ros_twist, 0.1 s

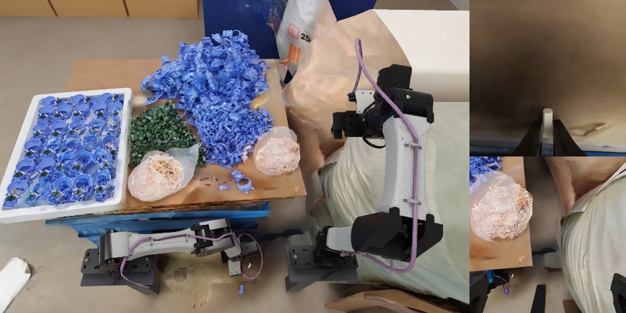R 273 -358 761, 47 -1 -88, -1 -100 0, 90. L 134 -36 14, 27 6 -96, -21 98 1, 8. Camera -192 -11 1335, 55 -3 -83, -2 -100 3

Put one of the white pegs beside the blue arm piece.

right_twist: {linear: {x: 0.000, y: 0.000, z: 0.000}, angular: {x: 0.00, y: 0.00, z: 0.00}}
right_gripper: {position: 0.090}
left_twist: {linear: {x: 0.000, y: 0.000, z: 0.005}, angular: {x: 0.00, y: 0.00, z: 0.00}}
left_gripper: {position: 0.005}
